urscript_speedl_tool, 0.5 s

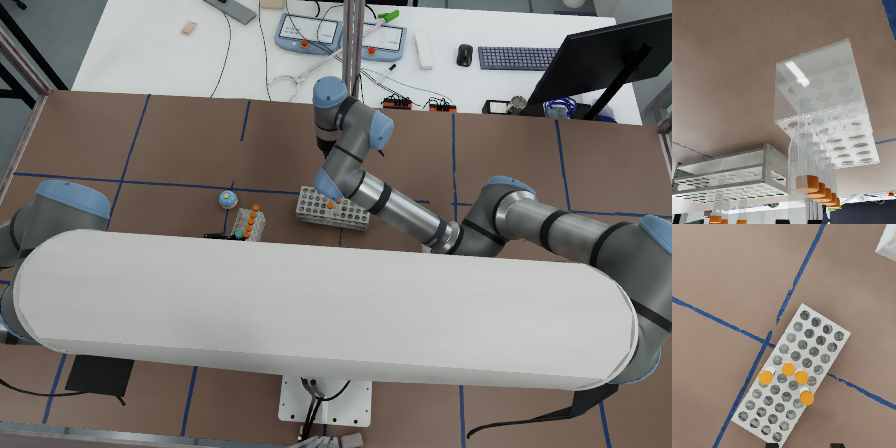R -10 1072 671, 1 100 -1, 37 -1 -93, 36. L -288 1227 512, 50 55 67, -80 0 60, 15. Camera 1394, 0 91 42, 100 0 0

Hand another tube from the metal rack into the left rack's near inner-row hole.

speedl(in_tool([0.044, 0.024, 0.029, 0.01, 0.01, 0.55]), a=5) # right
rq_move(150) # right
speedl(in_tool([0.029, 0.000, 0.020, 0.00, 0.00, 0.00]), a=5) # left
rq_move(255) # left
